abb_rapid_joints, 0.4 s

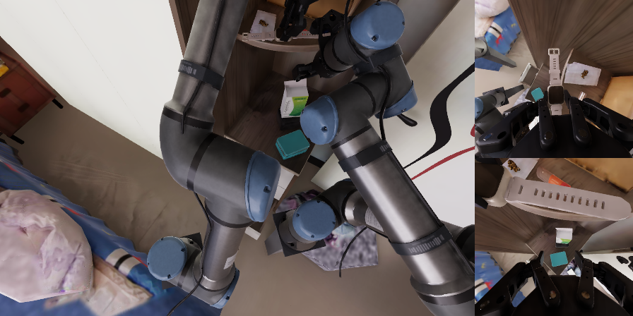R joints -73 -54 -113 -76 81 16, 375 -293 1103, 48 -2 -88, -3 -100 1, 69. L joints -128 -118 -25 -124 104 -115, 443 -219 1214, 19 16 -97, 96 -25 15, 37. Camera -78 36 1648, 41 -10 -91, -24 -97 0
T_ROB_R: MoveAbsJ [-72.7,-53.5,-112.5,-76.2,81.0,15.5], vmax, fine, tool0;
T_ROB_R: g_MoveTo 68.5;
T_ROB_L: MoveAbsJ [-128.4,-117.5,-25.3,-124.3,104.2,-115.4], vmax, fine, tool0;
T_ROB_L: g_MoveTo 36.6;

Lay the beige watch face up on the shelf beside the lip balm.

T_ROB_R: g_MoveTo 68.0;
T_ROB_L: MoveAbsJ [-129.4,-119.2,-30.1,-98.8,103.6,-91.7], vmax, fine, tool0;
T_ROB_L: g_MoveTo 0.0;
